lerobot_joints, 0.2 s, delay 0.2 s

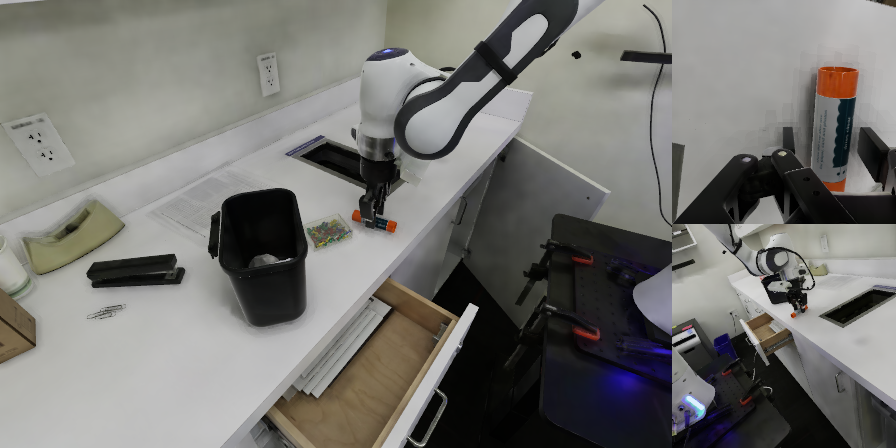R joints -2 27 8 -117 -6 143 7, 592 53 22, -1 0 -100, -2 100 0, 50. Camera 398 609 502, 36 -67 -65, -89 -46 -1
{"j1.pos": -2.4, "j2.pos": 26.9, "j3.pos": 7.5, "j4.pos": -117.1, "j5.pos": -5.6, "j6.pos": 143.2, "j7.pos": 6.8, "grip.pos": 58}

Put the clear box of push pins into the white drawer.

{"j1.pos": -3.4, "j2.pos": 25.9, "j3.pos": 11.2, "j4.pos": -111.4, "j5.pos": -6.9, "j6.pos": 136.5, "j7.pos": -5.5, "grip.pos": 100}
